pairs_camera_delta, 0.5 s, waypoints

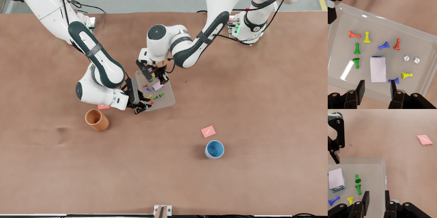R -80 -30 1031, 71 11 69, 22 90 -37, 31. L -23 -158 1082, 0 37 93, -54 -78 31, 48. Camera 1037, -2 -35 -94

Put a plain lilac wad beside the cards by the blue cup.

R: position x=+12 y=+12 z=+7 rotation rx=-0.6 ry=+2.4 rz=-1.9 grip=-1 | L: position x=-7 y=+16 z=+13 rotation rx=-1.6 ry=-0.4 rz=+0.1 grip=+1
